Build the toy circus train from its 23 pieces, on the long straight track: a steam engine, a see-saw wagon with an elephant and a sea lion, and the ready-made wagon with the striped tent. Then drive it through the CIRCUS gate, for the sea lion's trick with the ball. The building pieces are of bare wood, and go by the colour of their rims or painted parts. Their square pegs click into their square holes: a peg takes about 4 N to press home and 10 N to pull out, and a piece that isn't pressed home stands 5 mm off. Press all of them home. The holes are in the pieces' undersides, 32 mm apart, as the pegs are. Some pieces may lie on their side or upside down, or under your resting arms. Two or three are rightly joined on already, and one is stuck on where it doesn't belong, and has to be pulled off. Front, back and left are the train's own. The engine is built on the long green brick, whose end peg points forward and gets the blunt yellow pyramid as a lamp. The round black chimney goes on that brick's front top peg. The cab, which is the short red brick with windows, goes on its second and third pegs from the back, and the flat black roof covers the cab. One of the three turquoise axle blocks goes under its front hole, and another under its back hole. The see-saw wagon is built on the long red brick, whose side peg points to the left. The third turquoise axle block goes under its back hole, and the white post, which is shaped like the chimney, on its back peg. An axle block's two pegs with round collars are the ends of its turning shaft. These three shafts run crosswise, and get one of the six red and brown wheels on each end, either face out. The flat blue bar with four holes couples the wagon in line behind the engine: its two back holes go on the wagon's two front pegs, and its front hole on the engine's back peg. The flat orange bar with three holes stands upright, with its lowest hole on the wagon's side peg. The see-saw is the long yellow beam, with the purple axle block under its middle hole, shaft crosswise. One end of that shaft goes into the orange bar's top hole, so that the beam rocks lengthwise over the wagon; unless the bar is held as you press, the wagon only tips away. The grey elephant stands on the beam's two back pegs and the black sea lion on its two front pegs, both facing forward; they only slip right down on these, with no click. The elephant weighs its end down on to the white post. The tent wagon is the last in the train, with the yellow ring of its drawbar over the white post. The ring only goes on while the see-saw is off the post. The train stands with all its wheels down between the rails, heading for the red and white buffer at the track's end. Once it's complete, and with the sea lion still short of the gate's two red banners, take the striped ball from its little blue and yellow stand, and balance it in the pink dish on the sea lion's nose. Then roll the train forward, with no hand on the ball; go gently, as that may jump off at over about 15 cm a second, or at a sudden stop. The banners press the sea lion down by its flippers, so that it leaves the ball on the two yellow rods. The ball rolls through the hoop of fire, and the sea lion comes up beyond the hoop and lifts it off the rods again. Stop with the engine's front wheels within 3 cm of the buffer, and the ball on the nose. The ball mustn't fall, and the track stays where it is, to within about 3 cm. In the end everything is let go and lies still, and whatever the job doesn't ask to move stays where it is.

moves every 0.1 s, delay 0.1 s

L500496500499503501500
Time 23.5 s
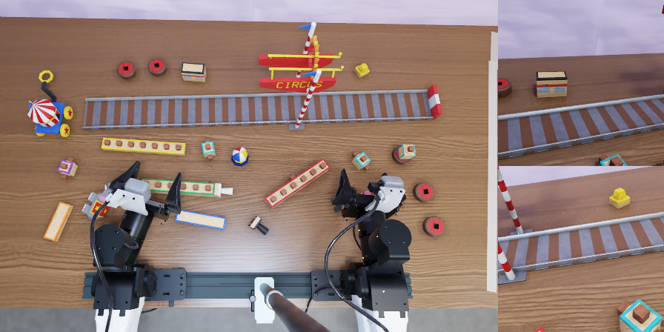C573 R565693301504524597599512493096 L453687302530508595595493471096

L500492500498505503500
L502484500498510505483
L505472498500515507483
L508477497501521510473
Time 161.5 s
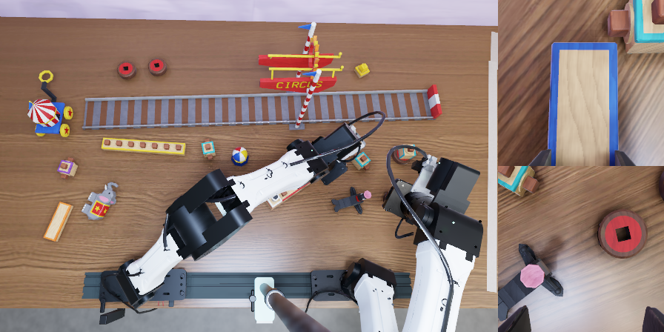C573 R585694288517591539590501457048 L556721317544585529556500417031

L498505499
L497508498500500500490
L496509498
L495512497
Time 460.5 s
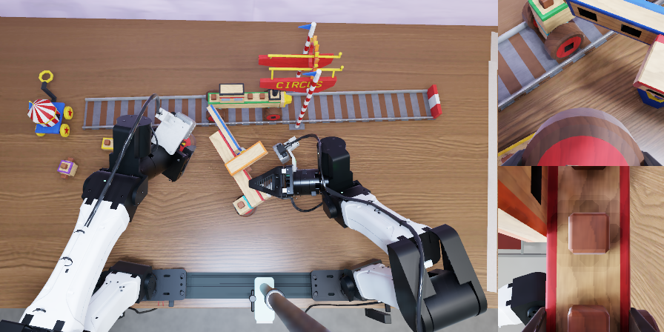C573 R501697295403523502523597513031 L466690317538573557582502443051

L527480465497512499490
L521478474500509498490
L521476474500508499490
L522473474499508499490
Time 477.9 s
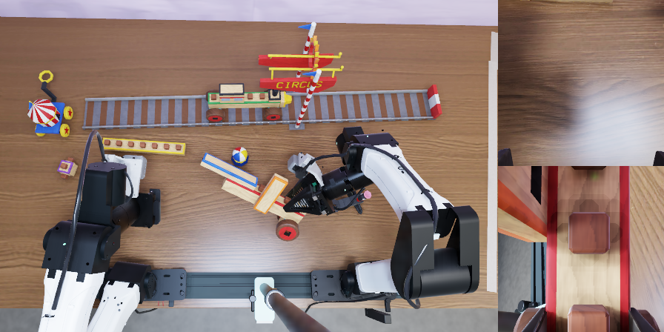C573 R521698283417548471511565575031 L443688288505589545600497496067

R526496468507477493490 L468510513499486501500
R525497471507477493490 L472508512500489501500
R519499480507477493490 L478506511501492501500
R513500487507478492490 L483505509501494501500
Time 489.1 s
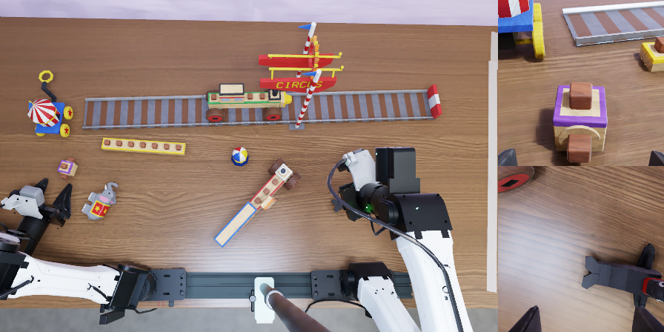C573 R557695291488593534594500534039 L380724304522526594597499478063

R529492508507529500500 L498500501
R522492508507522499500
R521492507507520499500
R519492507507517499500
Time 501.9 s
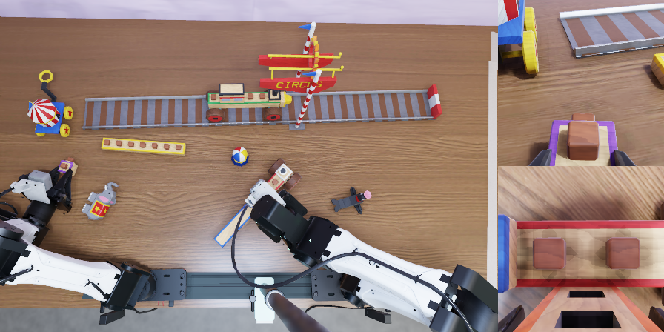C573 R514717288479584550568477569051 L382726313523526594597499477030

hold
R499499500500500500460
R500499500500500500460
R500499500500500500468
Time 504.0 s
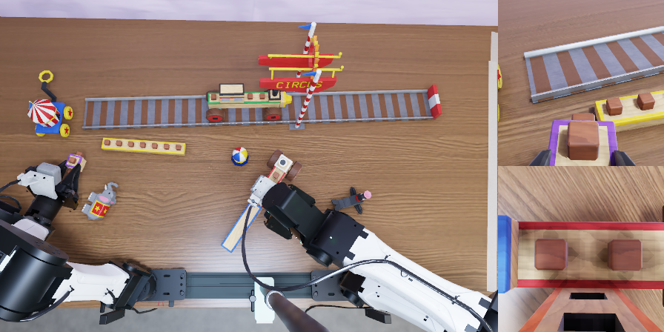C573 R515703288473585546554474580031 L394711312524530592596504473031

R497469513508484502490 L541489500500505507490
R494471512508487503490 L529488501501504507490
R494473513508485503490 L525486502502504509490
R495475514508484503490 L528487502502504509490
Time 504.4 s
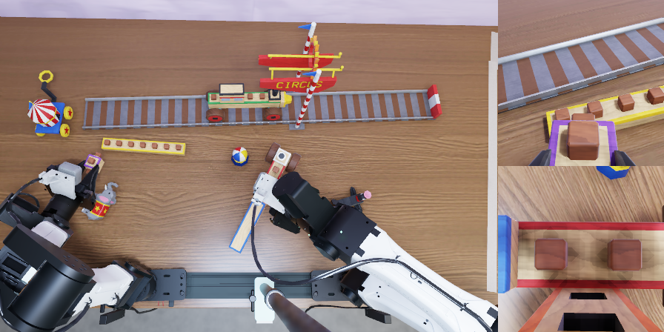C573 R516698290469584545544471585031 L406709311528533590594507468031

R497474518509483503490 L539487501501506509490
R494475515508486504490 L528488501502505508490
R493479516509484504490 L525487501502505507490
R493484517508483503490 L529489500502506506490
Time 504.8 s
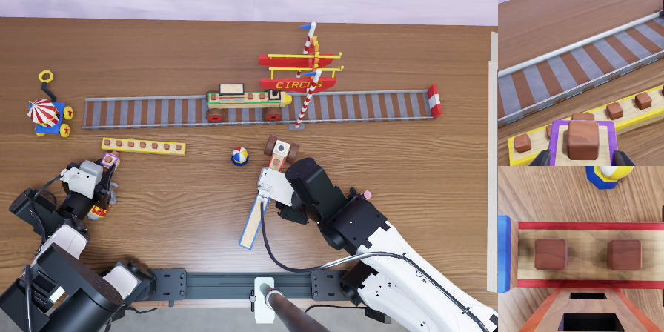C573 R518695294464583543533468589031 L417706311532534588591515461031

R496487522509482503490 L540489499501509507490
R493487519509485503490 L530490499501506505490
R490487520510483504490 L528490499502506505490
R489488521511482505490 L531492499502507505490
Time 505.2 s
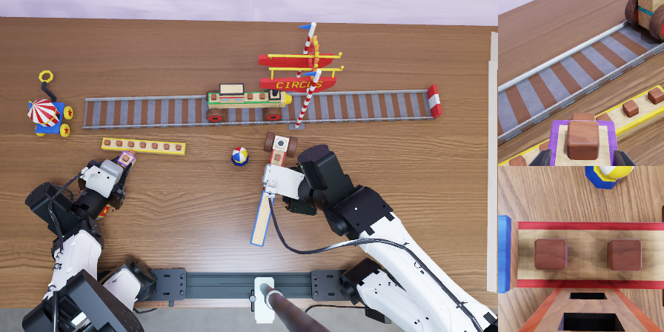C573 R520697297461584539521467592031 L429703311539535586586521453031

R491491525511480506490 L540490498502510506490
R491489522511485506490 L528490499502507505490
R490489521511483506490 L526490499503507504490
R490489522511482505490 L530491499503509504490
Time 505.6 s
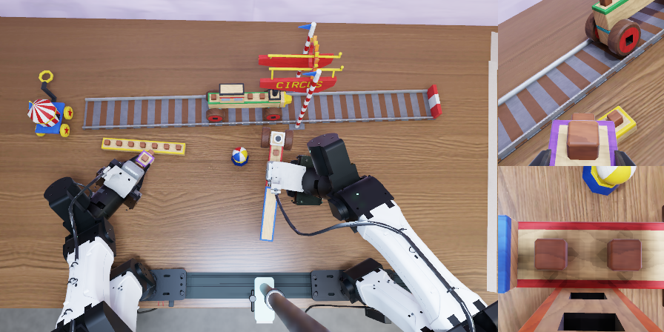C573 R521699302456583536509464593031 L440701310546535581578526444031

R492492525511480505490 L540489499504512505490
R492489522510485505490 L527489500504508504490
R491486521511484506490 L526489500505507503490
R491484521511484506490 L528489500505508503490
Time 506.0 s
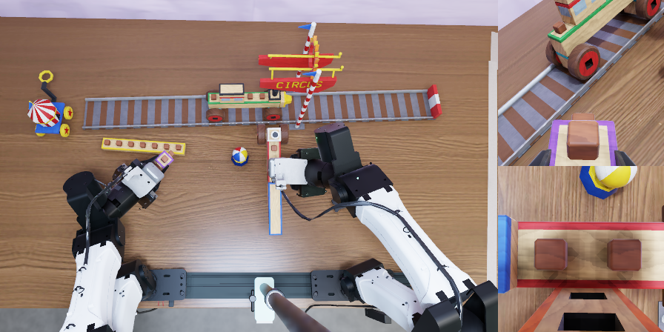C573 R522701306452582532496462592031 L452699309556535575569530434031

R493484524510484505490 L538487500507512504490
R494484523509485505490 L540484501509513504490
R493482520509485505490 L539482503511512503490
R494482515507486505490 L539480504512512502490
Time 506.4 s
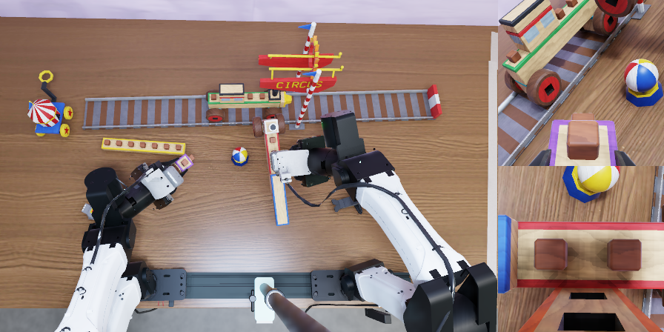C573 R523700312448580530486457589031 L465698307566536566557533425031

R494484511505488505490 L539480505512511501490
R494486508504490505490 L540479506513511500490
R494488506503492505490 L541477508514511499490
R494489503502494505490 L528475511514506498490
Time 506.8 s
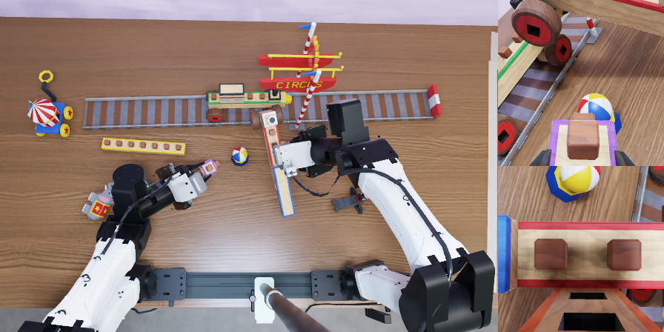C573 R523698316445579529478453586031 L479699304576536554543535417031

R494490502502495505490 L529473512515505497490
R494490502501496505490 L534474511516506496490
R494491502501497505490 L544477508515509496490
R493490502501498505490 L531476510514506495490
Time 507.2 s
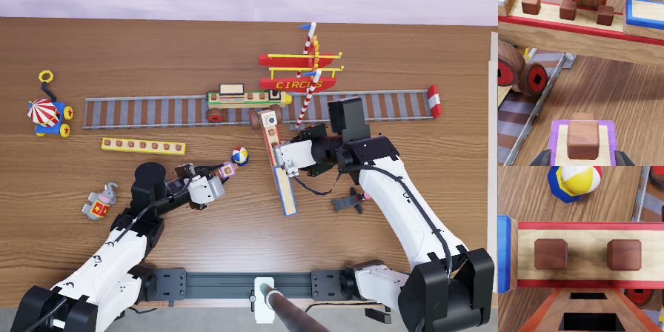C573 R523698316445579528475453585031 L489700303581535547533539414031

R493491502501498505490 L529467514515504494490
R494491502501498504490 L528462515515503493490
R496494502501499503490 L532463514513504494490
R498497501 L524469512511503494490
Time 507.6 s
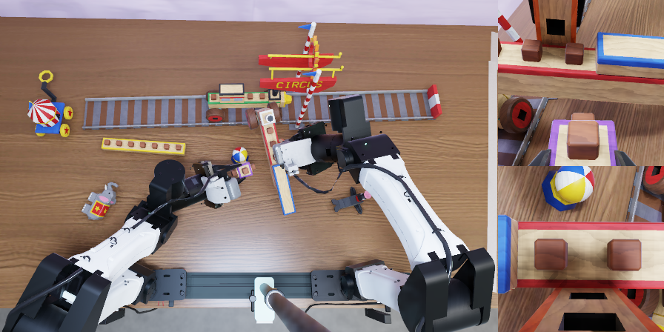C573 R522696317442577528476451584031 L499698304585531542526543414031

L518472512509501495490
L516473511508501495490
L516472510508501495490
L515473510507501495490
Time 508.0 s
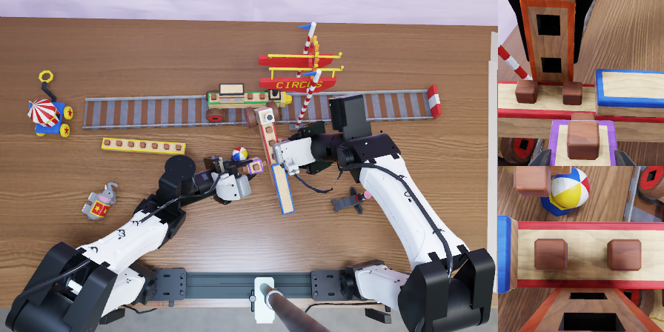C573 R522695317441576527476451584031 L504695305587528540524546414031

L513475509507500496490
L510478508506500496490
L509479508505500496490
L509481508505500497490
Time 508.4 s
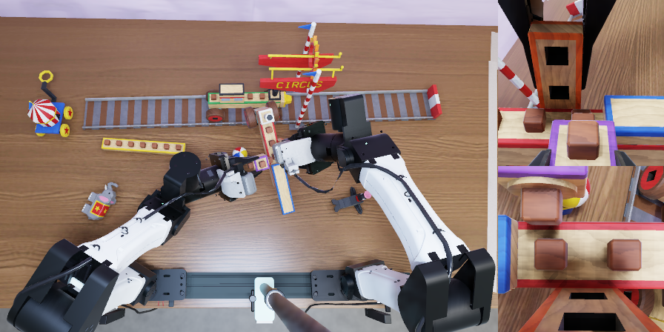C573 R522695317441576527476451584031 L507692306588526539523547415031

L511480508504501497490
L511481506504501497490
L508483506504500497490
L506485504504500497490
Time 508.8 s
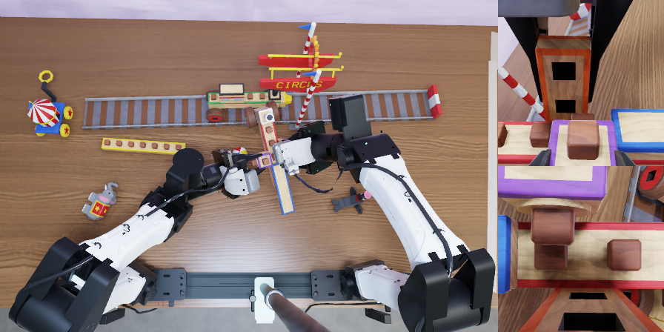C573 R522695317441576527476451584031 L509691307589526538522548415031

L504486505504499497490
L504486505504499497490
L504485505504499497490
L504485505504499497490
L504486505504499497490
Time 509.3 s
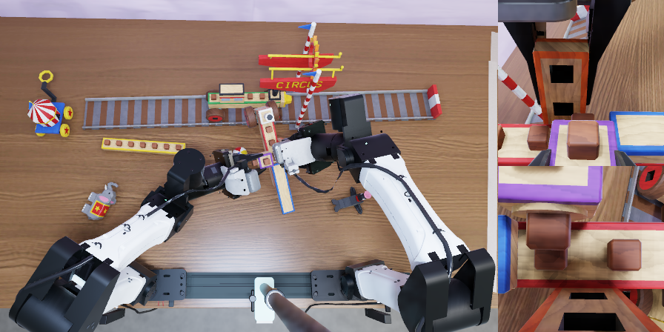C573 R522695317441576528476451583031 L509690307589526538523548415031

L503488504504500498490
L501492502503500498490
L501494501
L500497500
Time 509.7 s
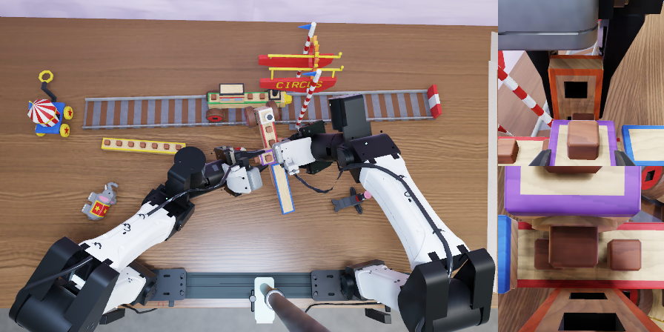C573 R522695317441576528476451584031 L510688308589523539524549416031

hold
hold
hold
hold
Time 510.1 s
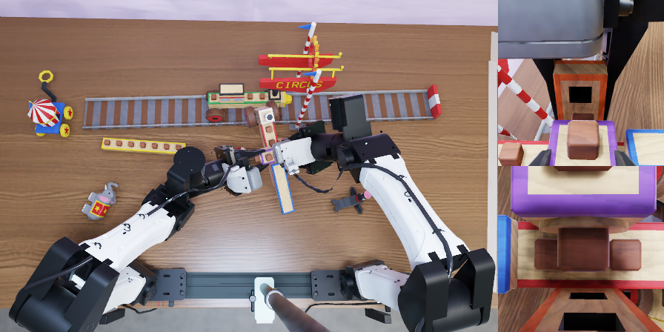C573 R522695317441576528476451584031 L510687308589522539524550417031

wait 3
L503498499
L506495499
L508494499
L508493501
L504496502
L501499502
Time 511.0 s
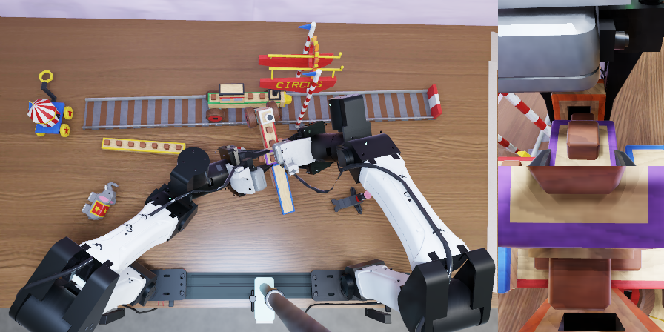C573 R522695317441576528476451584031 L513685307590521539524551417031

hold
hold
hold
hold
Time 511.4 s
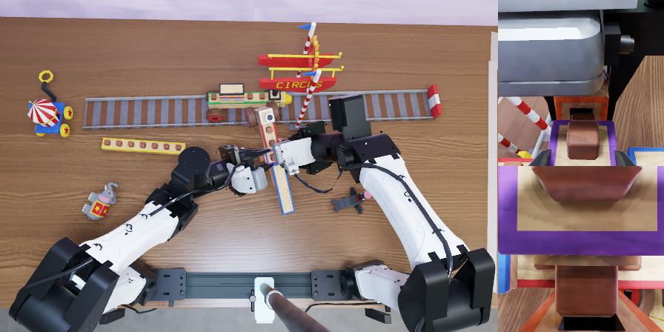C573 R522695317441576528476451584031 L513685308589522539524551417031

hold
hold
L502499501
L503498501
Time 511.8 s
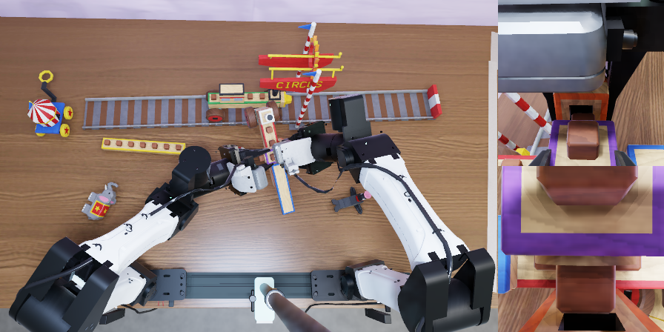C573 R522695317441576528476451584031 L513686308589523539524550417031

L503498502
L503499501
L503500501
L504501501
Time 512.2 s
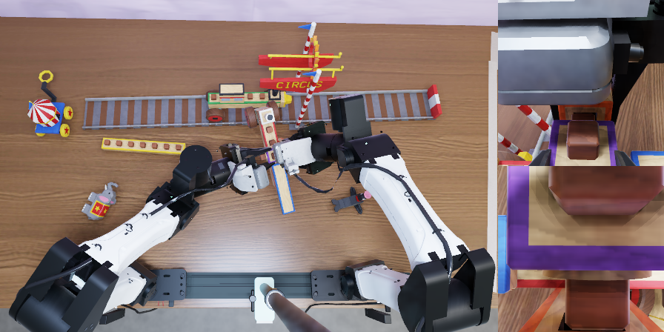C573 R522695317441576528476451584031 L513685308589522539524550417031

L503500501
L503500501
L503500501
L503500501
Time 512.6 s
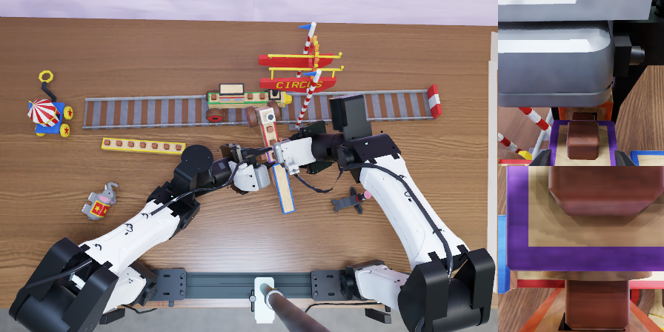C573 R522695317442576528476451584031 L514685308589523540524550417031

L503500500
L503500500
L502500500
hold
hold
